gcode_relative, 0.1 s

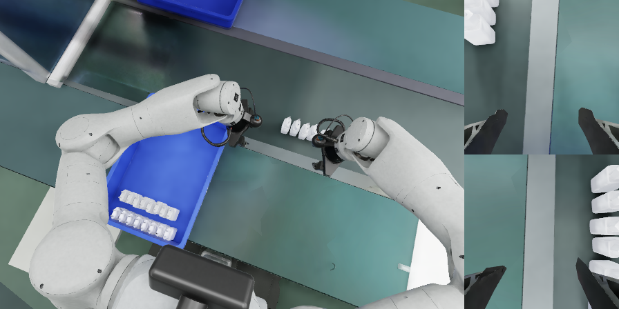R 448 -190 130, 7 22 -97, 100 3 7, 64. L 444 33 125, 10 -34 -93, -99 -8 -7, 64. Camera 144 -17 934, 26 9 -96, 34 -94 0

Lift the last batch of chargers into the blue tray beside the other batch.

T1 G91 G1 X18.7 Y-19.7 Z0.3 A0.0 B0.0 C0.0 S64.4
T2 G91 G1 X17.3 Y-17.8 Z-0.6 A-0.7 B0.0 C0.1 S64.4
